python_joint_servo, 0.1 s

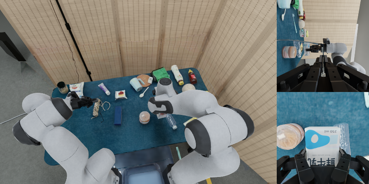R joints 25 -6 -13 -151 -2 144 -40, 412 -156 140, -2 -1 -100, 16 -99 1, 59. L joints 42 27 -5 -120 -63 72 15, 463 297 244, 9 -99 5, 0 5 100, 3. Camera -126 19 1161, 57 -2 -82, -6 -100 -2
right.servo_j([0.441, -0.104, -0.223, -2.631, -0.042, 2.513, -0.693])
right.gripper.move(0.059)
left.servo_j([0.738, 0.477, -0.090, -2.093, -1.098, 1.261, 0.256])
left.gripper.move(0.003)

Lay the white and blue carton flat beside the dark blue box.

right.servo_j([0.503, -0.124, -0.132, -2.656, -0.033, 2.535, -0.503])
right.gripper.move(0.019)
left.gripper.move(0.000)
